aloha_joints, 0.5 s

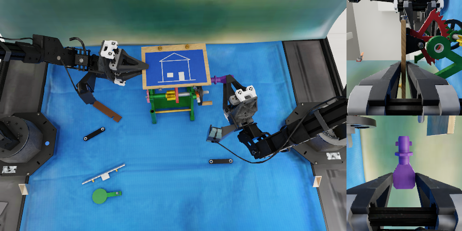R joints 18 13 52 -89 89 66, 121 -165 160, 95 31 -1, 1 0 100, 31. L joints 45 6 47 62 -72 57, 148 71 208, -21 -98 1, 1 -1 -100, 6. Camera -207 3 771, 36 -1 -93, -3 -100 0
[0.785, 0.108, 0.812, 1.091, -1.249, 1.001, 0.09, 0.313, 0.234, 0.913, -1.559, 1.546, 1.157, 0.47]

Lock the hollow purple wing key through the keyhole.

[0.788, 0.124, 0.817, 1.082, -1.260, 1.021, 0.00, 0.313, 0.234, 0.913, -1.560, 1.546, 1.157, 0.28]
